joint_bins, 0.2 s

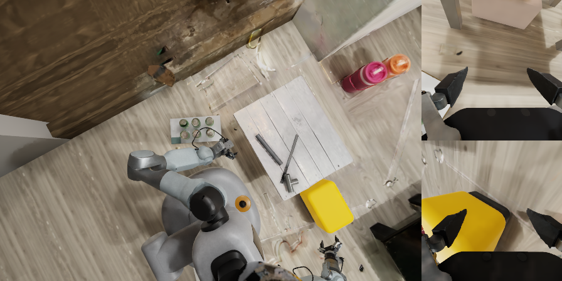R joints -55 59 43 61 108 -41 35, 486 -491 124, 54 17 -82, -79 -22 -57, 92. L joints 112 -48 -27 -108 -53 6 -9, 231 317 150, 62 -13 -77, 6 -98 21, 92. Camera 93 363 1501, 2 4 -100, 88 -48 0

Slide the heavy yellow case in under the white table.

142 129 128 114 133 127 135 255 128 128 128 128 128 128 128 255
